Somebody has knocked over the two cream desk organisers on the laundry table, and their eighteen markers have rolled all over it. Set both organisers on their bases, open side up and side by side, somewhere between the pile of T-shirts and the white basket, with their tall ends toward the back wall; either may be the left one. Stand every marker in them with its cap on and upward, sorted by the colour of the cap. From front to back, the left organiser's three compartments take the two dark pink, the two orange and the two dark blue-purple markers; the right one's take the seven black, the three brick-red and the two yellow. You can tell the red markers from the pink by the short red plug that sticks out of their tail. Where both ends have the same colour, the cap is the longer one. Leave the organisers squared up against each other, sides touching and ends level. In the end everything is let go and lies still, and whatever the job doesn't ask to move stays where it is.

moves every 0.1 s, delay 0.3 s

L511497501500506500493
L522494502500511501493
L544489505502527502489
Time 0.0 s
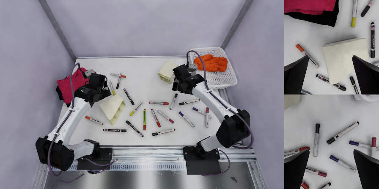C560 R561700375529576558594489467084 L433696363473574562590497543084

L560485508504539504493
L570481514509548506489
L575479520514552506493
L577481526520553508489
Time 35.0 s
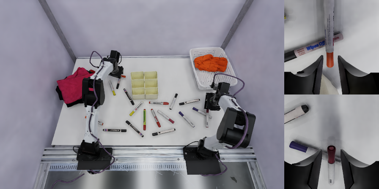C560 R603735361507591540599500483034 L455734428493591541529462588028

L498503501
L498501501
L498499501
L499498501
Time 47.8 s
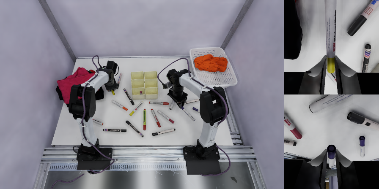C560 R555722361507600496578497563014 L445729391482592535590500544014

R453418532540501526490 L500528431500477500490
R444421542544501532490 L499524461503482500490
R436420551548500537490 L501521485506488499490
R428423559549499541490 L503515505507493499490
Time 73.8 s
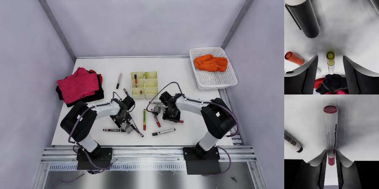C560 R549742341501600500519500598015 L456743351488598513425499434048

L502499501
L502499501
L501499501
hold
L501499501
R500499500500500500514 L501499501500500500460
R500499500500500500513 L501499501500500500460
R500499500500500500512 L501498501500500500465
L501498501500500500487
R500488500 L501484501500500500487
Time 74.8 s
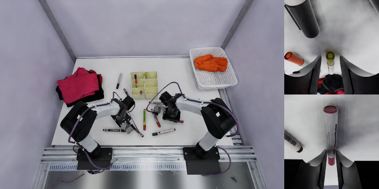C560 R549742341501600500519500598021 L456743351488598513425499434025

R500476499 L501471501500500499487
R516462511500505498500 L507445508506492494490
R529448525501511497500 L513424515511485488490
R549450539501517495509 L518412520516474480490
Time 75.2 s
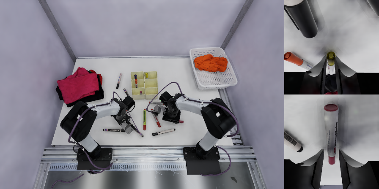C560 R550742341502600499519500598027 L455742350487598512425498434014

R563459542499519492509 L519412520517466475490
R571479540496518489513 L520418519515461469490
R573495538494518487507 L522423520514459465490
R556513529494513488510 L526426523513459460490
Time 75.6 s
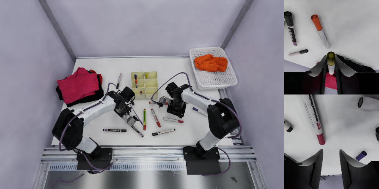C560 R558730349502600499534501594033 L460719357498597525435517426014

R540522522497509490505 L529427527513460456490
R520522514500502493500 L532429530512461452490
R509521513503499495500 L534430535512462449490
R504519512505498497500 L540431541512465445490
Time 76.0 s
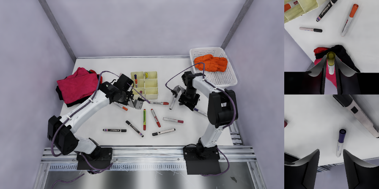C560 R579731359510599489555504584045 L467696363514590542473544414014

R504520509504498497500 L544433545512468442490
R503518508503498497500 L549439550511471439490
R503515509503498497500 L553442554510474437490
R503509508503499497500 L560448561510478435490
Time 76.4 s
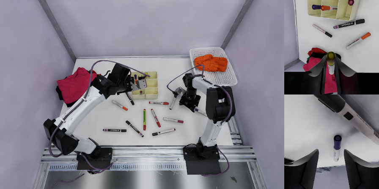C560 R581737360512598487556504583047 L474679371531575558524553419014

R503504507503499497500 L564449566511481433490
R504501506503499497500 L570462571511487443490
R504501505503499497500 L572477574509491454490
R504500505502499497500 L568496569508496469490
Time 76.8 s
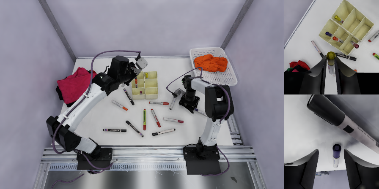C560 R581742361512598488556503583047 L486670383545553572567533434014

R503500504502499498500 L563501562509498478490
R502499503 L548491546511499483490
R501500503 L538480533513500485490
L525469521513500487490
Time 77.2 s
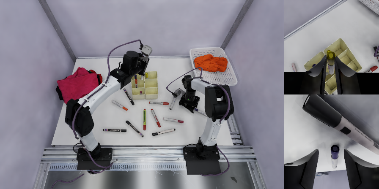C560 R582742362513598489556502583047 L504676403550539577582509443014

L516463515512499488490
L512463511511499489490
L511467510510499490490
L510471509509499491490
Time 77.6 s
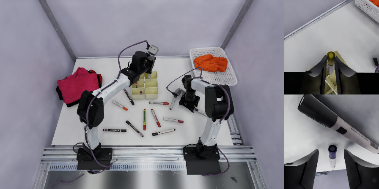C560 R582742362515598490555500583047 L512682411552535578582506443014

L510473508509500491490
L509475508508500492490
L507481506506500494490
L504487505504500496490
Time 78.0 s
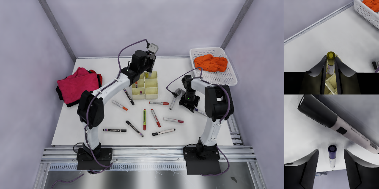C560 R582742362515598491555500583047 L513679412553531579582505443014

L502493502503500498490
hold
hold
L499504499
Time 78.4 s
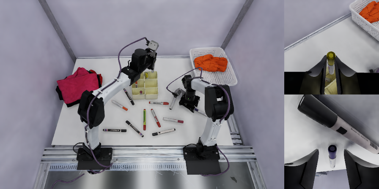C560 R582742362515598491555500583047 L515674414554524581582503444014

L499505499
L499505499
L499505499
L499505499
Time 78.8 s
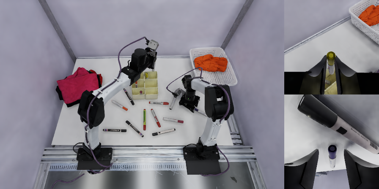C560 R582742362515598491555500583047 L516672414555521581583503444014

L499505499
L499506499
L499505499
L499516499
L499526499
L499537499
L500537501
L502534503
L503533505503500498490
L503532505504500497490
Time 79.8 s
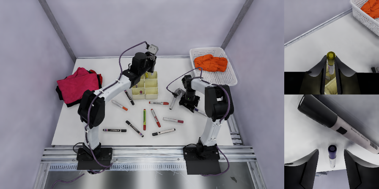C560 R582742362515598491555500583047 L515682413554526580582503443014

L502532505504500497490
L502529504504500497490
L502527504504500497490
L502519504504500497490
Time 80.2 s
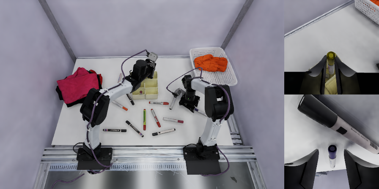C560 R582742362515598491555500583047 L515696413554528580582503443014

L501513504504500497490
L501503504504500497514
L501497504504500497511
L500494503504500497510
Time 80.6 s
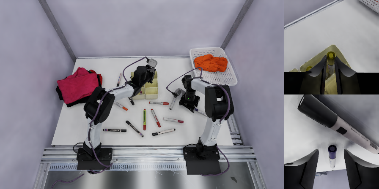C560 R582742362515598491555500583047 L515707413554528580582503443014

L500496502503500498500
L497489498
L494479494
R500499500500500500460 L492473474501509510500
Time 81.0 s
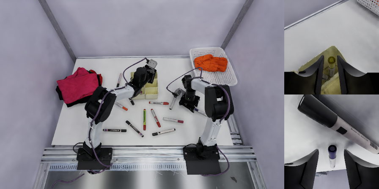C560 R582742362515598491555500583047 L516707413554524580582503443025

R500499500500500500460 L491466455503518519500
R500499500500500500466 L495468438505528530500
R500499500500500500487 L503476429506536536500
R500486500500500500487 L508498424504541542506
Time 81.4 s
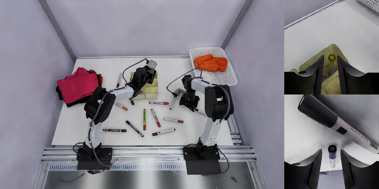C560 R582742362515598490555500583024 L514707411555527579581506442025

R500473500500500500487 L507522421501542547506
R487451505510502502490 L504532421501543549510
R475431511520505505490 L502527423502543548506
R459419517533508511490 L502517426504543546508
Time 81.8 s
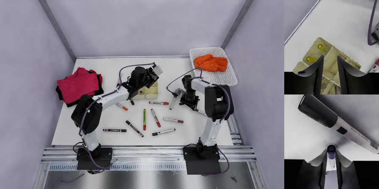C560 R582742362515598490555500583014 L516698393566540563554532423028

R447416522541511516490 L501512429505543544505
R441424524543513523490 L499516432505542544508
R438432529543514529490 L494525434504541546505
R435438535542512535490 L491537438503539549507
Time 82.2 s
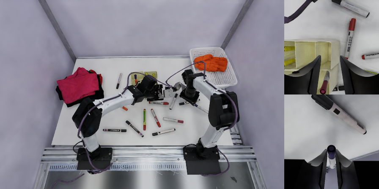C560 R576724365510599508557487581014 L520709370562570536500546411038

R432441538541510539490 L488544440503539551500
R428440544539507543490 L485546445504538551500
R424435548539505547490 L484544450504538549500
R421431552537501550490 L482540464504533543500
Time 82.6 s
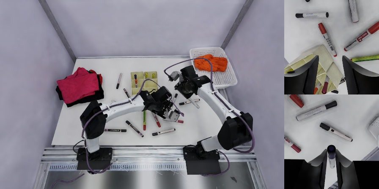C560 R559704370490588546569473567014 L525714350542589520447542426046

R420428553535498551490 L481537476503527537500
R419425555532496549490 L480529490502517526500
R417427556530494547490 L482522498501509516500
R416435556522494535490 L484516502500504509500
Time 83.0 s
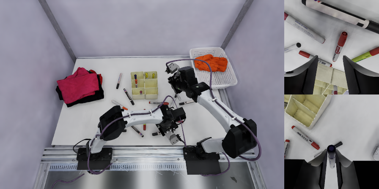C560 R539694380464562570581483557014 L527730334509599515412515455048

R417434556518496526490 L486516501500502507500
R423432556516498518490 L486518500499501507500
R432439552515500514490 L487518500499501506500
R453460540512502510490 L487513500499501506500
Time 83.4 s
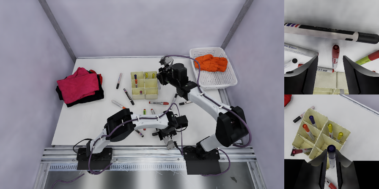C560 R517687395445536575581501559014 L526738332498599517406504465048

R468477530508504508490 L487509500499501506500
R485483518506504506490 L488505500499500506500
R493476513507504507490 L487504499498500506500
R497469509508503507490 L486504499498500507500
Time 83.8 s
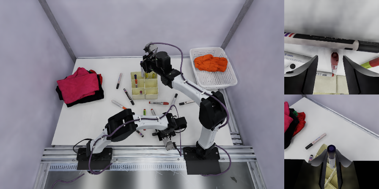C560 R495678409438525575578504563014 L526742332498598517406504466048

R497467507509503507490 L486504499498500507500
R497467507509503507490 L487504499498500506500
R497469507509503507490 L489502500498500505500
R498470507508502507490 L491500500499500504500
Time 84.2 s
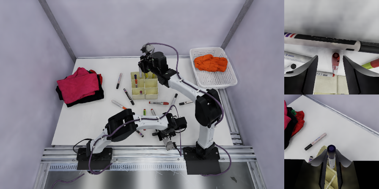C560 R493681411439527575578504562014 L526742332498598518406504466048

R498476505507502506490 L494500500
R499484503504501504490 L497500500
R499491500502500502490
R500496500
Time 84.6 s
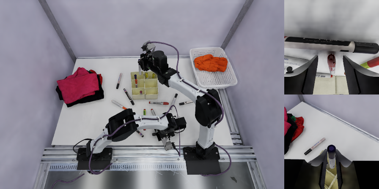C560 R493676413440521577580504560014 L523743332494598516406500466048

R500498499
hold
hold
hold
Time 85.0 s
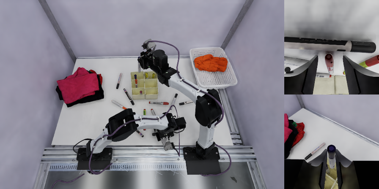C560 R493673413440517579580505560014 L523743332493598516406498466048

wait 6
R500513499
R500525499
R500540499
R500554499
R499559500
R498559502
R497561503
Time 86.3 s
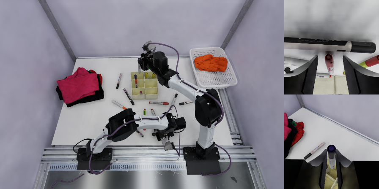C560 R493677413440517578580505560014 L523743332492598516406498466048

R498563503
R499554502
R499545501
R499530500501500500514
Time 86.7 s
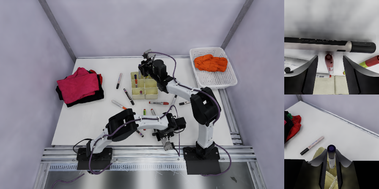C560 R493691413440517578580505560014 L523743332492598516406498466048

R500521499501500500511
R501518499500500499510
R502521498
R504514494497500498500
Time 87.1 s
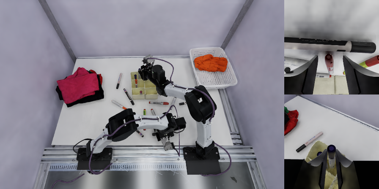C560 R492699414440516579580505560019 L523743332492598516406498466048

R506505491497500497500
R524492481495503496500
R542477472494506496500
R564471466493510495500 L500499500500500500460
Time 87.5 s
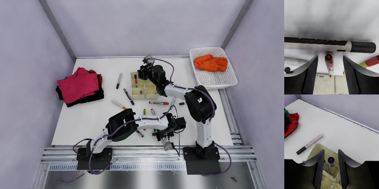C560 R492699414440514579580505560024 L523743332492598516406498466048

R579470469492515494500 L500499500500500499460
R590487474489519492506 L500499500500500499465
R593510474484521490506 L500499500500500500483
R593525472481521488508 L499485500500500500483
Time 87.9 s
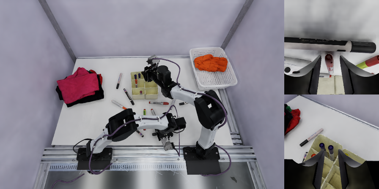C560 R502690405442517580581504558024 L523743332493598516406499466027

R592530470480520488500 L498471500500500500483
R587527471481518489505 L497445506499492492490
R582524471483516490500 L495422513497485485490
R563524475485512492500 L492404520496474474490
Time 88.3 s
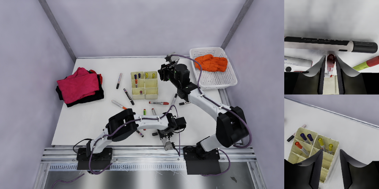C560 R528682398459524588591503542032 L523742332493598516406499466019

R547526478487508493500 L493394524494466465490
R525527483488503494500 L493400522493461460490
R513527488490501495500 L494410519491460459490
R506524491492500496500 L497422518489460458490
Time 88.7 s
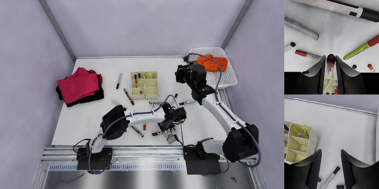C560 R551680393476533591597502525035 L524724338505599516413513453019

R505520493493500497500 L503426521490460456490
R505519493494500497500 L507427526491460453490
R504518494494500497500 L510425528493460451490
R504515495495500498500 L511427531494460449490
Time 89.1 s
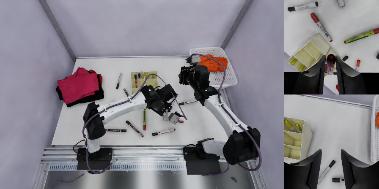C560 R555683391479538590597501523035 L519699348533592520447535423019

R503510497497500498500 L511431533494460449490
R502504499 L510440536494460449490
L509446540494460449490
L508453546495459449490
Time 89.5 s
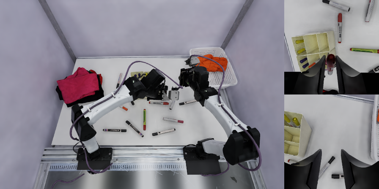C560 R556686389479542588597500523035 L518681358556576535498543410019

L506454552497458448490
L504464563499462453490
L503474573501468458490
L504495576502479469490
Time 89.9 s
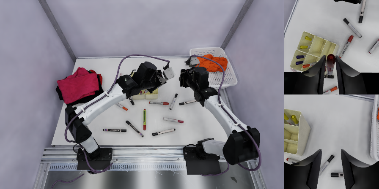C560 R556687389480543588597499523035 L519673370563555555548528417019

L506519573502488480490
L508521554503495487490
L510511536505500489490
L512491517506502489490
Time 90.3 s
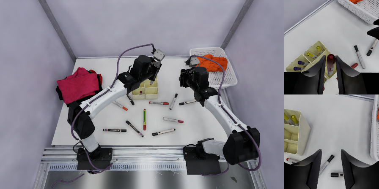C560 R556687389480543588597499523035 L517672391556538573577507437019

L512480507507503489490
L511481502506503491490
L509484501505502492490
L508486501504502493490
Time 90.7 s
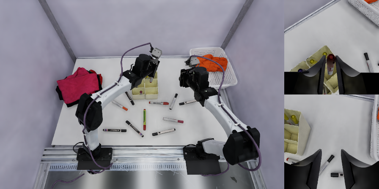C560 R556687389480543588597499523035 L517681403554538575580504441019

L507487501504502494490
L506489500503502495490
L504492500503501496490
L502495500502501497490
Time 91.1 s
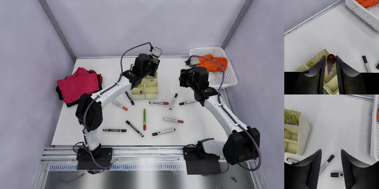C560 R556687389480543588597499523035 L518679403556534576580503440019

L501497499
L500497499
L499496499
L499497499
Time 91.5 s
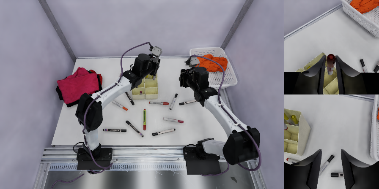C560 R556687389480543588597499523035 L519678403558531576579501439019

L498498499
L498498499
L498498499
L499498499
L499497499
L499497499
R496507497496505504500 L499510499
R493514494492511508500 L499522499
R487525489484522515500 L499536500
R485536485476531520500 L501542502
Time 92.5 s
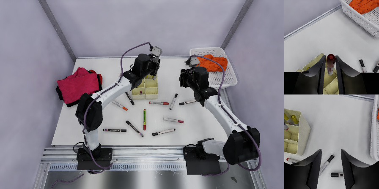C560 R556687389480543588597499523035 L520678403558530576579500439019

R487543483470539523500 L502541505
R492541483468545524500 L504542507503499498490
R495539482468548525500 L505545508503499498490
R497539479467549524500 L505551509
